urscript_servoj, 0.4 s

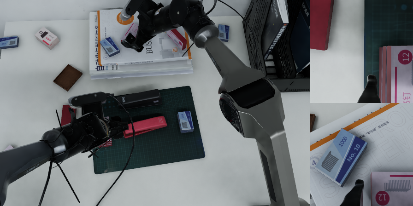R joints 25 141 -125 31 50 -52, 525 27 105, 31 57 -76, 87 -49 -1, 88. L joints -44 96 -46 25 34 -73, 253 115 52, 33 4 -94, 14 -99 1, 61. Camera -3 -10 854, 38 -2 -93, -3 -100 0
servoj([0.4308, 2.4570, -2.1894, 0.5418, 0.8672, -0.9107]) # right
rq_move(31) # right
servoj([-0.7706, 1.6775, -0.8051, 0.4379, 0.5961, -1.2680]) # left
rq_move(102) # left

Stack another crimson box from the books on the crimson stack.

servoj([0.4326, 2.4630, -2.1774, 0.5462, 0.8559, -0.9162]) # right
rq_move(84) # right
servoj([-0.7730, 1.6836, -0.8020, 0.4516, 0.5938, -1.2740]) # left
rq_move(97) # left
